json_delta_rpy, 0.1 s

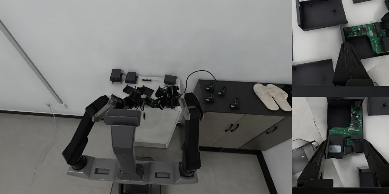R 410 -131 31, 34 69 -64, 90 -43 1, 58. L 434 -45 36, 66 -47 -59, -58 -82 0, 0. Camera -218 -93 934, 60 3 -80, 6 -100 0

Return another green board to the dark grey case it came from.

{"right": {"position": {"x": 1.2, "y": 1.7, "z": -2.0}, "grip": 0.42}}
